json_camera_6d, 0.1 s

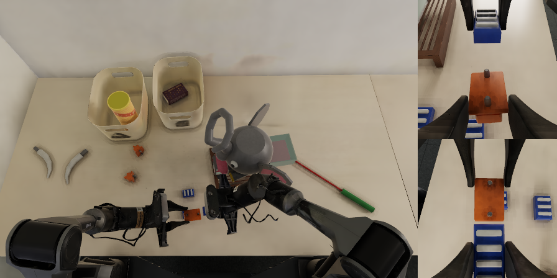R 11 208 790, -55 44 71, -15 -89 43, 25. L -76 232 811, 84 11 54, 15 90 -41, 33. Camera 915, -1 -42 -91
{"right": {"position": [0.011, 0.208, 0.790], "rotation": [-0.823, -0.130, -0.553, -0.149, -0.890, 0.431], "gripper": 0.025}, "left": {"position": [-0.076, 0.232, 0.811], "rotation": [0.529, -0.426, -0.734, 0.149, 0.898, -0.414], "gripper": 0.033}}

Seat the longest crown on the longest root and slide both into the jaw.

{"right": {"position": [0.011, 0.208, 0.790], "rotation": [-0.824, -0.132, -0.552, -0.148, -0.889, 0.433], "gripper": 0.018}, "left": {"position": [-0.074, 0.228, 0.809], "rotation": [0.514, -0.426, -0.744, 0.151, 0.899, -0.410], "gripper": 0.027}}
